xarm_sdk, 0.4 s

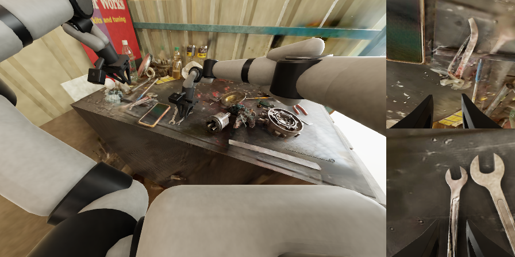R 500 103 18, -34 20 -92, 50 87 0, 24. L 538 334 170, 29 -6 -95, 19 98 0, 25. Base. Camera 64 59 373, 70 0 -71, 0 -100 0
right.set_servo_cartesian([499.7, 103.2, 18.2, 180.0, -23.1, 150.2])
right.set_gripper_position(226)
left.set_servo_cartesian([537.6, 334.2, 170.1, -179.8, 17.4, 169.0])
left.set_gripper_position(232)
base.move(0.0, 0.0, 0.0)

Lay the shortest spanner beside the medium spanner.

right.set_servo_cartesian([498.7, 102.7, 64.4, 180.2, -23.4, 150.8])
right.set_gripper_position(240)
left.set_servo_cartesian([537.6, 334.2, 170.1, -179.7, 17.3, 169.0])
left.set_gripper_position(244)
